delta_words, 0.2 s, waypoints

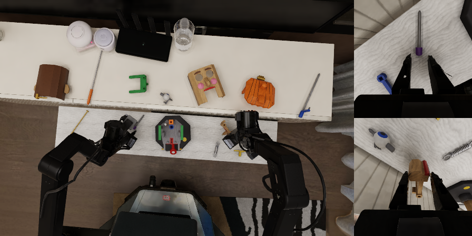R 230 914 -28, -2 100 5, -79 1 -61, 36. L -204 967 -5, 26 90 35, 81 0 -59, 30. Camera 870, -1 100 5, 100 1 0

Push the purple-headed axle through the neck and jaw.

R right 0 close 36 L down 9 away 3 tipaway 0 close 1
